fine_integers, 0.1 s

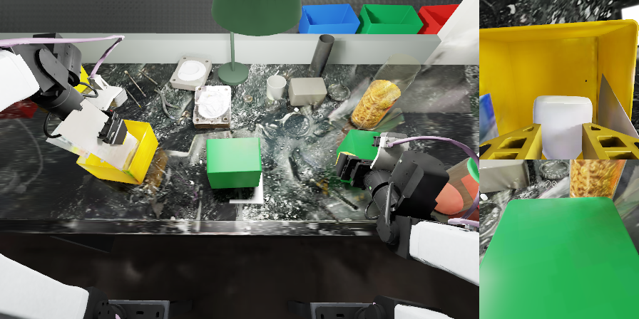R 343 -301 72, 87 -11 -48, -12 -99 -1, 80. L 372 303 113, 20 -3 -98, -18 -98 0, 26. Camera 59 -1 553, 50 1 -87, 1 -100 0
34283,-30066,7191,26452,-1686,15766,7987,37156,30334,11280,30978,-2878,3186,2605

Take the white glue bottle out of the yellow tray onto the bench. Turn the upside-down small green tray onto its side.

34321,-30056,8129,26661,-2791,14618,6177,37188,27712,16488,31057,-2796,5209,1534
